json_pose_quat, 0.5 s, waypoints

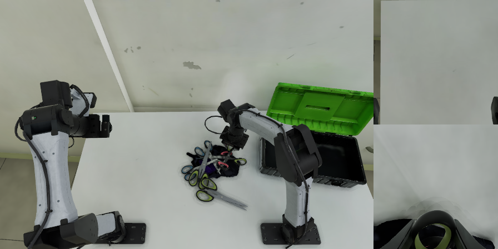R 339 -131 28, -1 1 -100, -49 -87 0, 31. L 274 350 302, 46 -2 -89, -1 -100 2, 98. Camera -98 35 918, 53 3 -85, 1 -100 -3
{"right": {"position": [0.339, -0.131, 0.028], "rotation": [0.001, -0.967, 0.255, 0.008], "gripper": 0.031}, "left": {"position": [0.274, 0.350, 0.302], "rotation": [0.011, 0.972, -0.001, 0.237], "gripper": 0.098}}

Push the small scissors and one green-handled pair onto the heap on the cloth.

{"right": {"position": [0.319, -0.132, 0.032], "rotation": [0.001, -0.967, 0.256, 0.004], "gripper": 0.000}}
